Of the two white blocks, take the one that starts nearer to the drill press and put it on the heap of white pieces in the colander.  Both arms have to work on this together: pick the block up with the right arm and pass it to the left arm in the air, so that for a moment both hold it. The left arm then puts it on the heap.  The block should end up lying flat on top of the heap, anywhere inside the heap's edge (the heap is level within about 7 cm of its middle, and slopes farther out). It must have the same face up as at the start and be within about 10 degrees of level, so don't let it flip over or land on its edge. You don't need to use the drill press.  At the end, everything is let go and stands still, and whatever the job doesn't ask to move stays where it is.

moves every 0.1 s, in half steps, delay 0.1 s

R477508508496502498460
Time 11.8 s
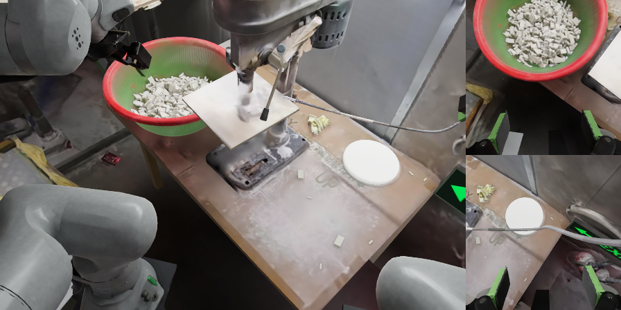C552 R617618364511587548597501476087e566575222 L439621406509589545598501479087e424573258

R454518518495502496460
R430530524493504493460
R414540529491506494469
R409544532494506494483
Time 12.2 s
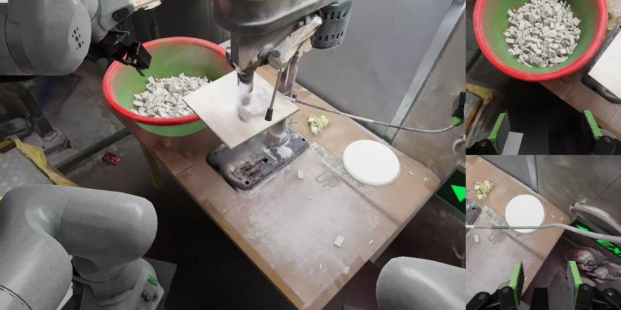C552 R610621366515588544597496475046e565575223 L439621406509589545598501479087e424573258

R432534527495504496493
R435538525496504498500
R431542523496506498500
R421550525496506498500
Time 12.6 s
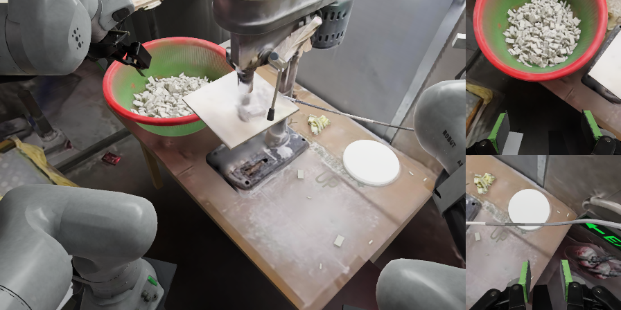C552 R601626368519589541596492474039e565574224 L439621406509589545598501479087e424573258

R435542521
R435548518499504498500
R434554516499504498500
R427562516499504498500
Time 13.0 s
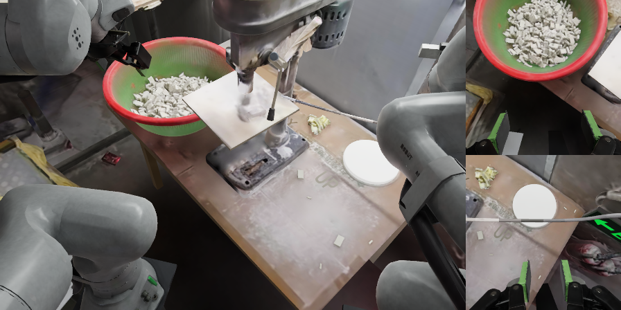C552 R591634371523589539595488473039e564571227 L439621406509589545598501479087e424573258

R439552513
R441556512500504500500
R441562512500504500500
R433570510500504500500
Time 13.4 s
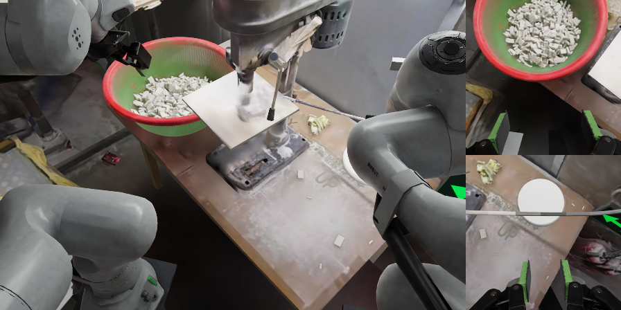C552 R584641372525589538595485472039e564569229 L439621406509589545598501479087e424573258

R443558508
R443564508500502500500
R443568508
R438578507503504501500
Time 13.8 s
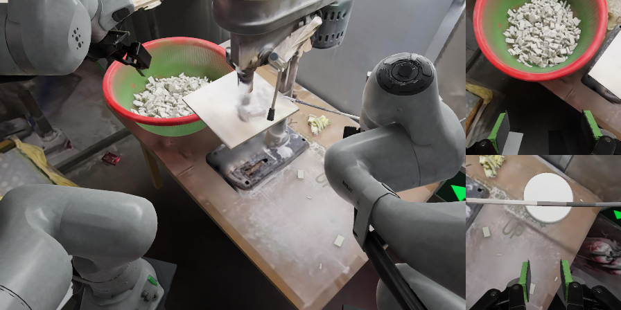C552 R576650373528589537594483471039e563566233 L439621406509589545598501479087e424573258

R450566504
R450570504
R451572505502502503500
R449582506
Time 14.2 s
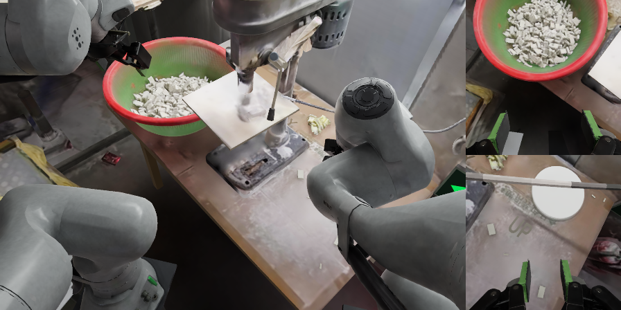C552 R568661373529588538594482471039e561562240 L439621406509589545598501479087e424573258

R461568506
R466572510502502503500
R468574513504502502500
R465584516507500503500
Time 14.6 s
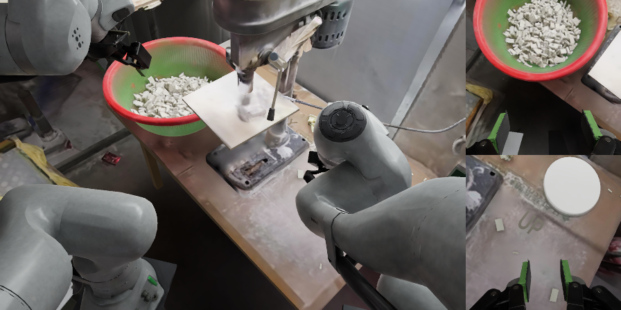C552 R562672374528587540594483472039e558558248 L439621406509589545598501479087e424573258

R473570513
R472574516505498504500
R471576521505496504500
R467584526506496506500
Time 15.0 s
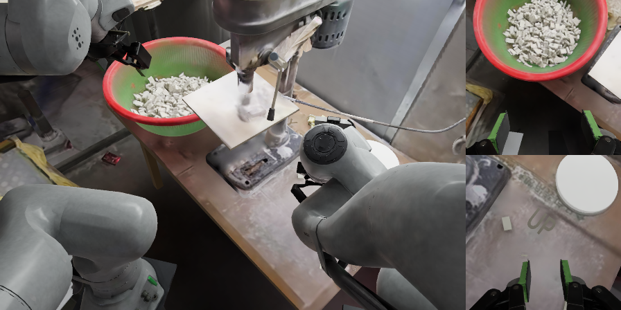C552 R557683376527586544595484473039e550557260 L439621406509589545598501479087e424573258

R474568522504498507500
R472566535506494510500
R469564548508490512500
R470568553510488512500
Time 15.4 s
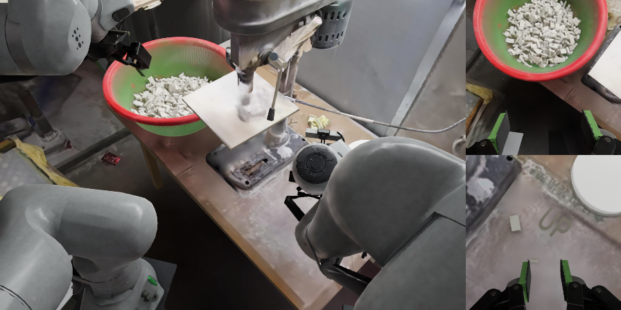C552 R553693379523585548596487477039e541559274 L439621406509589545598501479087e424573258

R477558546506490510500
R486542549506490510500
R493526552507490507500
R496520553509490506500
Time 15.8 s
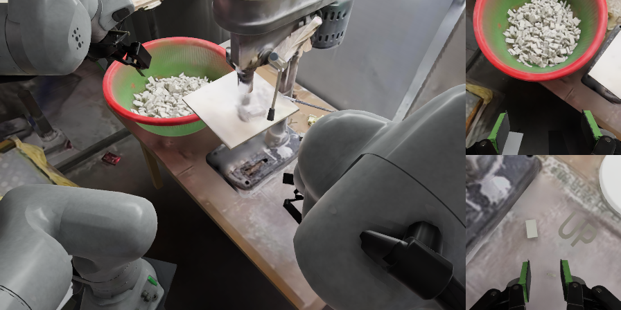C552 R550701384515585551598494482039e535562289 L439621406509589545598501479087e424573258

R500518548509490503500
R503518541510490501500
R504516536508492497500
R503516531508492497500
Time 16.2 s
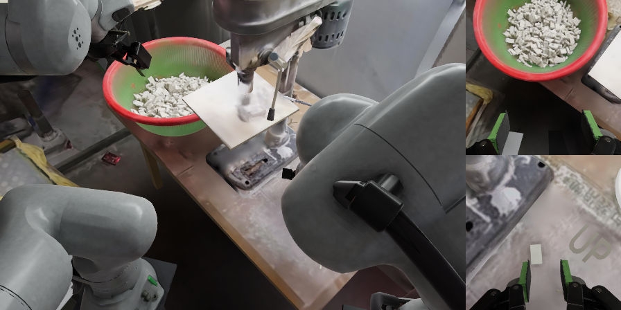C552 R549702390508584554599500486039e534565298 L439621406509589545598501479087e424573258

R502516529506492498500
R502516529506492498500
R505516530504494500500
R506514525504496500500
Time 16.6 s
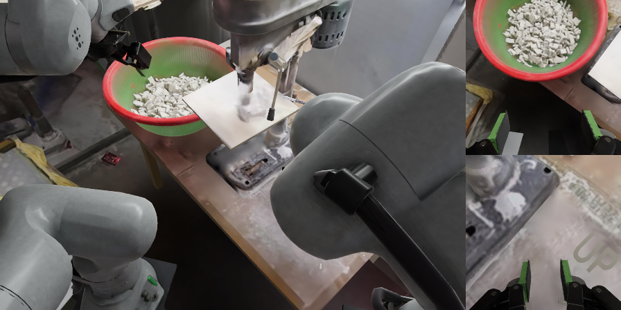C552 R548703393505583556599501490039e532567302 L439621406509589545598501479087e424573258

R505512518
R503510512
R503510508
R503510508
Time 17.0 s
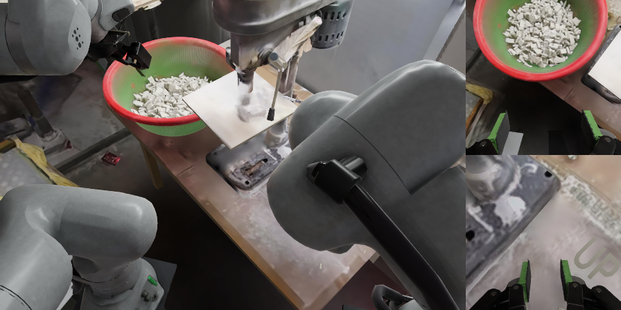C552 R548704394504582556600501490039e531568304 L439621406509589545598501479087e424573258

R504510509
R504510509
R504508509
R504508509
R505508508
R505508508
R505508508
R505508508
R496508498
R490508488
R474508467
R465504453
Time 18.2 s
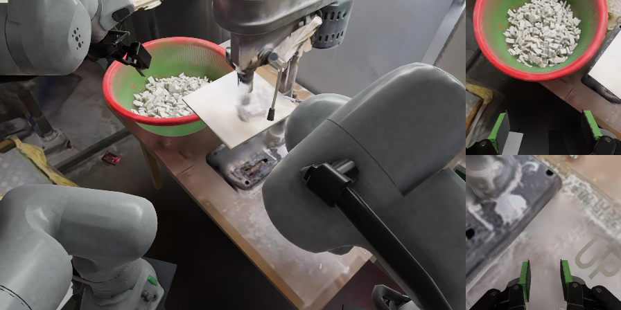C552 R548705394504582557600501491039e530570303 L439621406509589545598501479087e424573258

R464502445
R481500455
R492496462502506496500
R500494471502506496500
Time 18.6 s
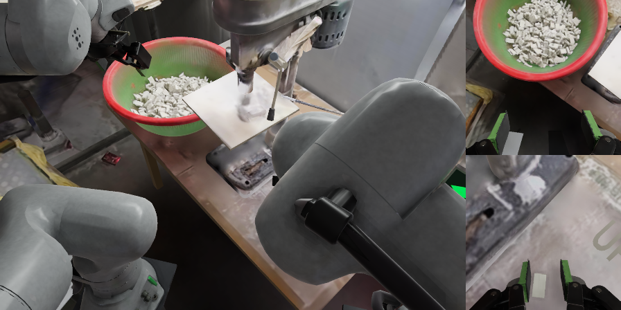C552 R540706387502582557600502494039e527570297 L439621406509589545598501479087e424573258

R502494473502506496500
R501494476502506496500
R503496475501506497500
R504496476501506497500
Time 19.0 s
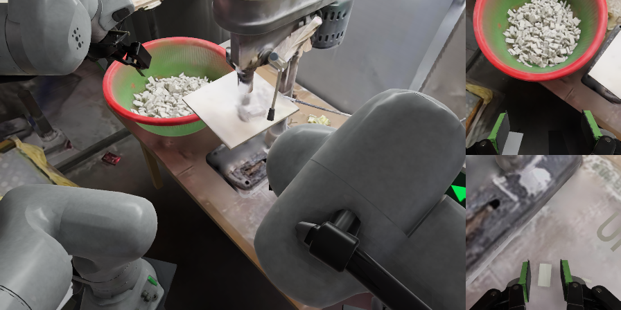C552 R538706384503582557600501494039e526570293 L439621406509589545598501479087e424573258

R504496476501506497500
R504494476501506497500
R506494480502506499500
R508494483502506499500
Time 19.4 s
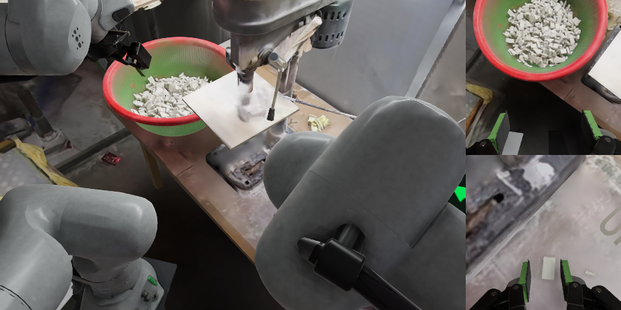C552 R537706382503582557600501494039e526570290 L439621406509589545598501479087e424573258

R513496487502506499500
R514496489501506497500
R513494491501506497500
R513494491501506497500
R513494491502506499500
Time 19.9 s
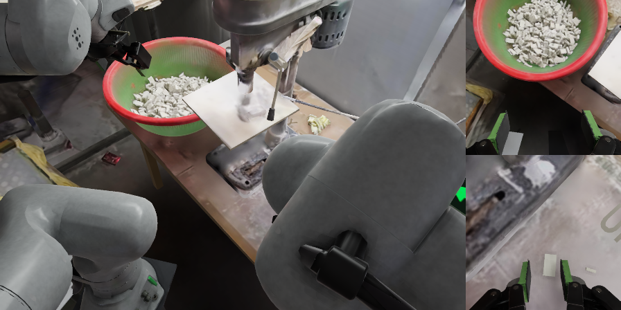C552 R537706382503582557600501493039e526570289 L439621406509589545598501479087e424573258

R512496490502506499500
R512496490502506499500
R512496490502506499500
R511496491
R511496491
R510498489
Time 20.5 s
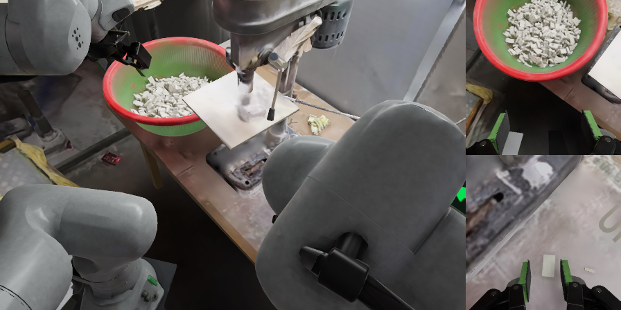C552 R537705381504582557600501492039e526570289 L439621406509589545598501479087e424573258

R509498492
R510498494
R508496495
R508496495
R508496495
R508498495
R508498495
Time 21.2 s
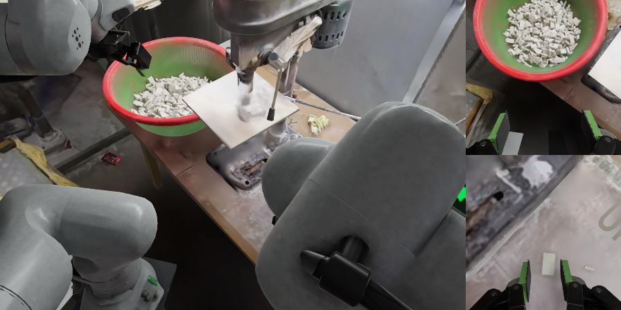C552 R537705381504582557600501492039e526570288 L439621406509589545598501479087e424573258

R508498495
R507498496
R507498496
R507498496
R507500496
R507500496
R505500497
R505500497
R505500497
R505500497
R505500497
R505500497
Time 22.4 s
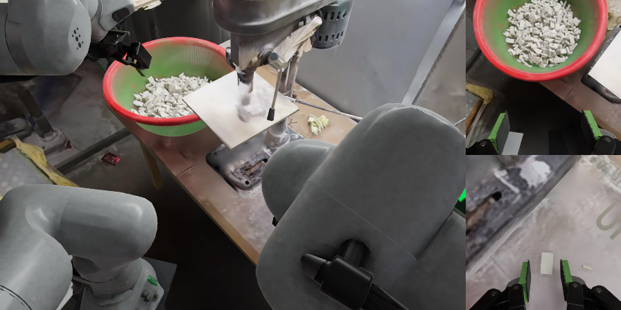C552 R538705381504582557600501491039e526570288 L439621406509589545598501479087e424573258

R503500498
hold
hold
hold
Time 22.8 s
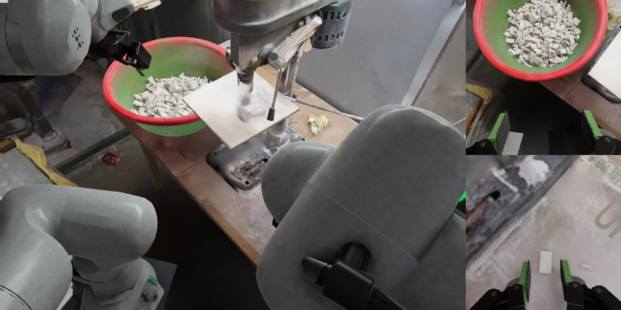C552 R538705380505582557600501491039e526570287 L439621406509589545598501479087e424573258

R503502501499502498500
R501506502499506498500
R498512501500508500500
R495514503500508500500
R492518505500508500500
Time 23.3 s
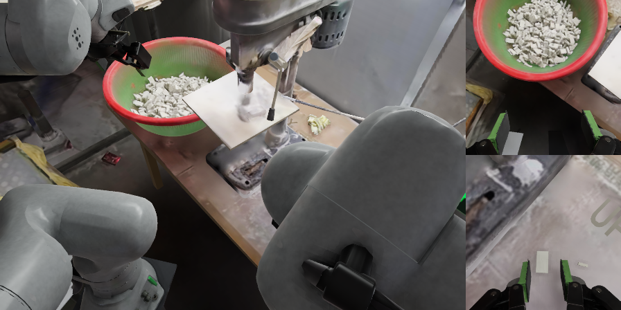C552 R539706380507582557599500487039e525570287 L439621406509589545598501479087e424573258

R491520508502508499500
R489520509502508499500
R490520511502508499500
R490518511
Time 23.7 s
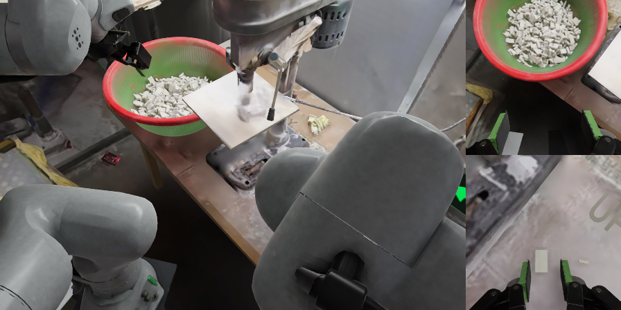C552 R539708380510582556598501482039e524571286 L439621406509589545598501479087e424573258

R489518509
R491516508
R491516508
R492514510
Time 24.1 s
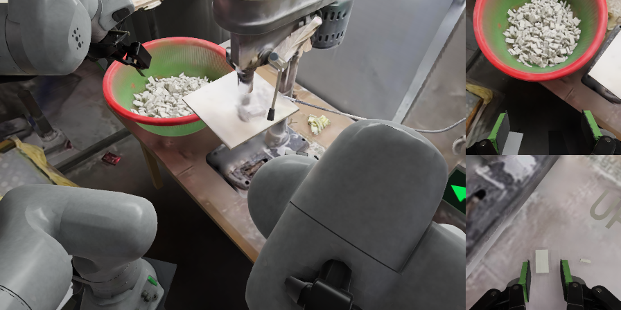C552 R539709380511582557598500481039e522573285 L439621406509589545598501479087e424573258

R492514510
R493514512
R493512512
R493512512
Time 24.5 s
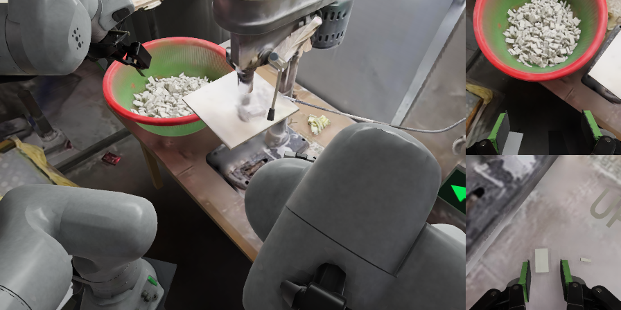C552 R539710380512582557598500480039e521574285 L439621406509589545598501479087e424573258

R493510512
R492510510
R490510511
R490508511
R490508511
R493508512
R493508512
R493508512
R492508510
R492508510
R492508510
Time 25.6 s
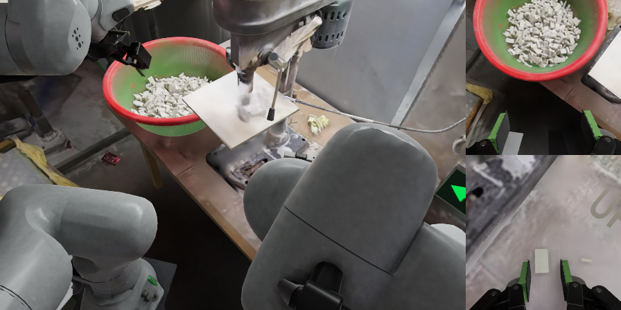C552 R539710380512582556598500480039e521574285 L439621406509589545598501479087e424573258

R494506509
R494506509
R494506509
R493504507
R493504507
R493504507
R493504507
R494504506
R494504506
R494504506
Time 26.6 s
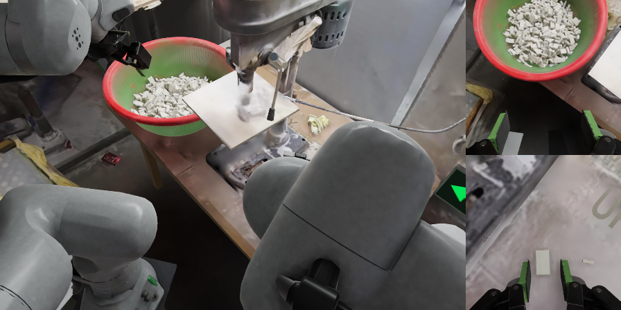C552 R539711380512582556598500480039e521575286 L439621406509589545598501479087e424573258

R494504506
R496502505
R496502505
R496502505
R496502505
R496502505
R496502505
R498502504
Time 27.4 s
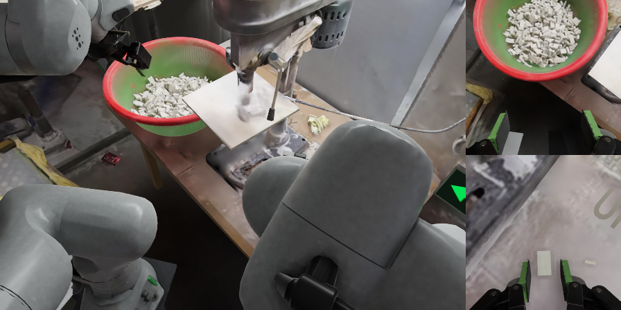C552 R538711381511582556598500480039e521575287 L439621406509589545598501479087e424573258

hold
hold
hold
hold
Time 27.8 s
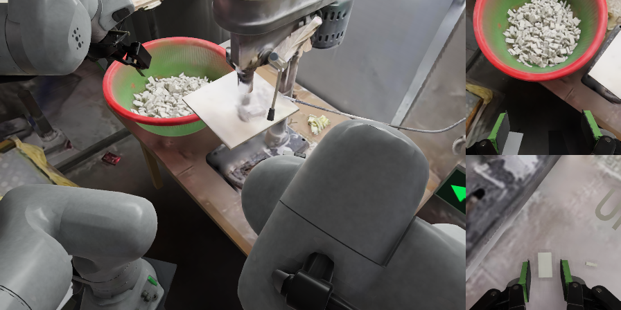C552 R538711381511582557598500480039e520575287 L439621406509589545598501479087e424573258

hold
R499500498500498500461
R499500498500498500461
R502500499499498498463
R502500499499500498478
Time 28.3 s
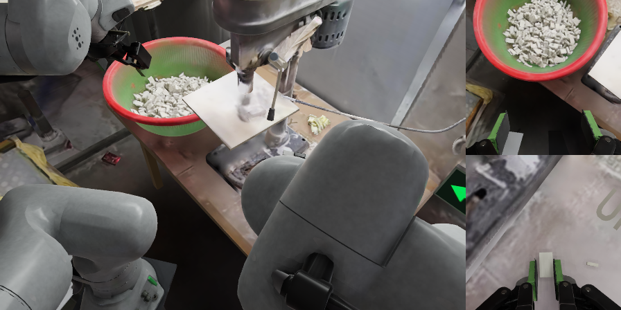C552 R538711381511582557598501481016e520575287 L439621406509589545598501479087e424573258

R502500499499500498484
R502500499499500498484
R502500499499500498484
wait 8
R502486496 L501504497494494502460
R503472493 L501508494489488502460
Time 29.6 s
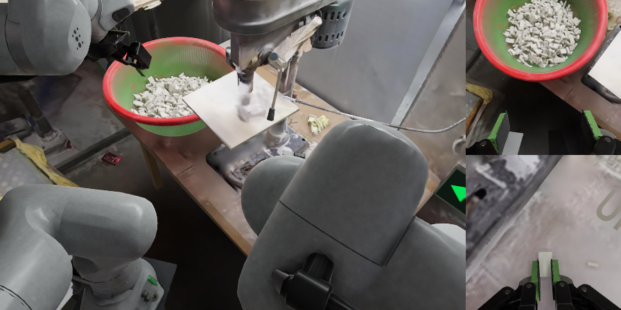C552 R538711381511582557598500481016e520575287 L439621406509589545598501479087e424573258

R481458474500496500490 L502516489478476502460
R455452453499492503490 L501518487470468505468
R456464447496492505490 L496510493474474505485
R451464432494490506490 L494506499476476504492
